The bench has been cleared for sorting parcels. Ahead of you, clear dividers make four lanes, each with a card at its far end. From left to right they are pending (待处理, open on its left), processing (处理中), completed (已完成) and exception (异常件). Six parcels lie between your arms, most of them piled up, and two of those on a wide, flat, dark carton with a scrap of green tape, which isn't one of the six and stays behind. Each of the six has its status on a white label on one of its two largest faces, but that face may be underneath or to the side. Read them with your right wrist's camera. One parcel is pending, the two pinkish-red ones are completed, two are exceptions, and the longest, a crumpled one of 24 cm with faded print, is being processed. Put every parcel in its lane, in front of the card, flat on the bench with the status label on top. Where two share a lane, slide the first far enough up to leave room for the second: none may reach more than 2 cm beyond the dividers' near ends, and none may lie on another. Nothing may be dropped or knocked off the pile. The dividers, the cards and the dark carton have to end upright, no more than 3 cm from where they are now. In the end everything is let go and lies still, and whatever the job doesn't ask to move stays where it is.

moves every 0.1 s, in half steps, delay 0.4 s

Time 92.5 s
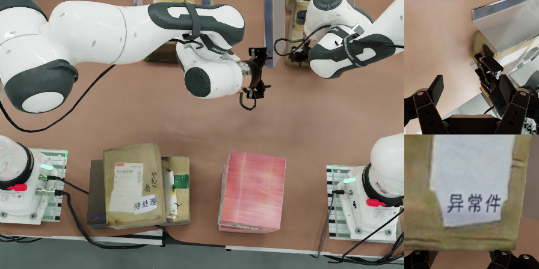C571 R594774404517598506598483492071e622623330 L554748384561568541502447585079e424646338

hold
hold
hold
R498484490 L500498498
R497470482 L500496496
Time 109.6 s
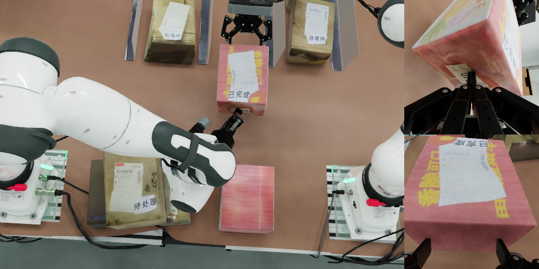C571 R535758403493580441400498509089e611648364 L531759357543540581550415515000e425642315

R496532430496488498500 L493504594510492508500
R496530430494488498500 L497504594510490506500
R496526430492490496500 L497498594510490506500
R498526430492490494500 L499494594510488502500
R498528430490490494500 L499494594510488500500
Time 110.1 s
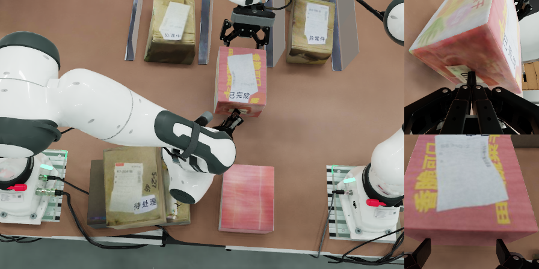C571 R534764405489584446401492507089e613647363 L530764358543544578556419515000e426643317

R496532430490490494500 L499494594510488500500
R496536432488490492500 L497496594510488498500
R494532432488490492500 L497492594510486496500
R494528432488490492500 L497488594510486496500
R494522432488490494500 L497482594510486496500
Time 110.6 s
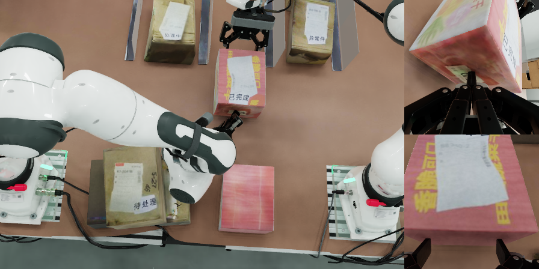C571 R534766405489584448401491506089e613647364 L530766358544545578557419515000e427645318

R494518432488492494500 L497478594512486496500
R494516432488492494500 L495476594512486496500
R494516432488492494500 L495476594512486496500
R494516432488492494500 L495476594512486496500
R494516432488492494500 L495476594512486498500
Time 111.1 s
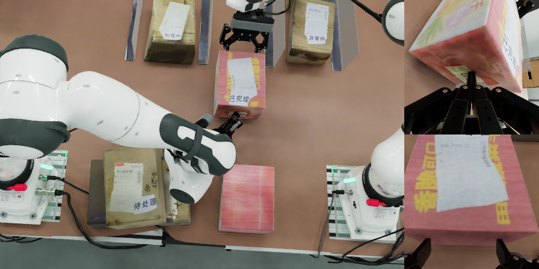C571 R534768405489584447401491506089e612649365 L531768358544545578557419514000e428646318

R492516432488490494500 L495476594512486498500
R490512442488490494500 L493472600510486498500
R489510452488490492500 L491466606510486498500
R489508468488490492500 L491466622510486498500
R487508482486490492500 L494464634510486498500
R488508494484492492500 L494466644510486498500
R488510502482492493500 L496468652510486498500
R486512506482492493500 L494470656510488498500
R484514508482492493500 L494472656508488498500
R484516506484490492500 L494476654508488496500
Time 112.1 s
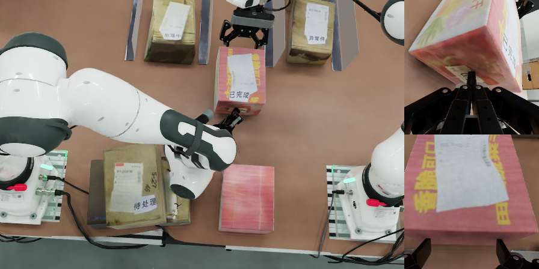C571 R534767410489585448401491506089e612651366 L531768364544545578557419514000e428646320

R484518504484490492500 L496478652510486496500
R484528488486490492500 L496486638512486496500
R483538474486490492500 L496496626512486494500
R485542460486490492500 L497504606512488494500
R487542452486490492500 L499506590512488494500
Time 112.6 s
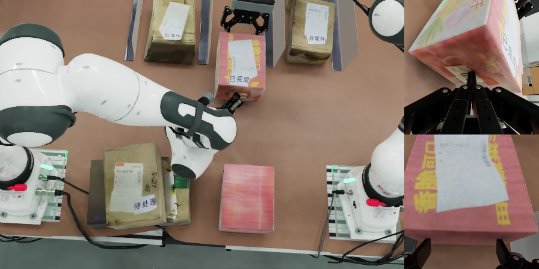C571 R535768424489585448401491507089e611660372 L531767377544545578557419515000e428646324

R489536448488492492500 L500504582510488496500
R489532450488492492500 L500500578510488496500
R489526452490492494500e494522508 L500496576510488496500
R487526454490492494500e496522508 L498500572510490496500
R487530454492492494500 L496506570510490496500
